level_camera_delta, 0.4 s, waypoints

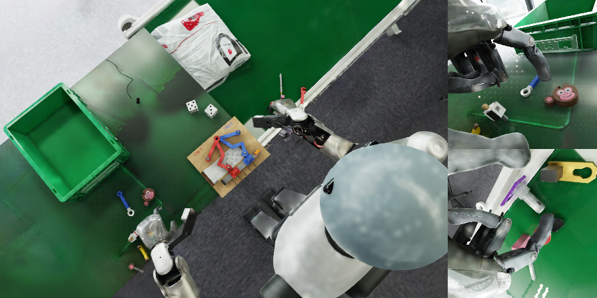R 204 1254 367, -9 98 -16, -23 14 96, 48, tips 95 92 104, 39 156 136, 15 103 70, -4 109 76, -20 105 68. L -213 1089 -50, 1 97 24, 66 18 -73, 55, tips 98 -97 96, 41 -161 135, 15 -102 70, -3 -112 70, -17 -107 70. Camera 1236, -1 98 18, 100 1 0

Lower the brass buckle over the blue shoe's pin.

R498518498500499500482t498504500i500491499 L500500500500500500505t500500500i500501500m500500500
